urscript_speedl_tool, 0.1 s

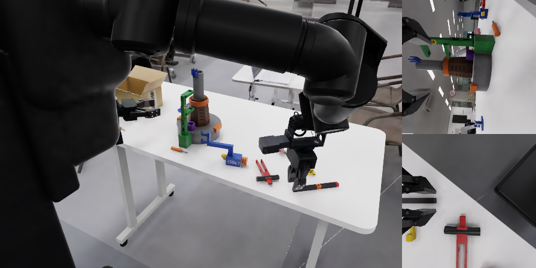R 280 597 695, -1 100 1, -15 -1 99, 29. L -165 487 985, 93 8 36, -36 4 93, 79. Camera 631, 0 52 85, 100 1 0

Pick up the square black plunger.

speedl(in_tool([0.002, 0.000, 0.030, 0.00, 0.00, 0.00]), a=5) # right
rq_move(183) # right
speedl(in_tool([0.000, 0.000, 0.000, 0.00, 0.00, 0.00]), a=5) # left
rq_move(67) # left
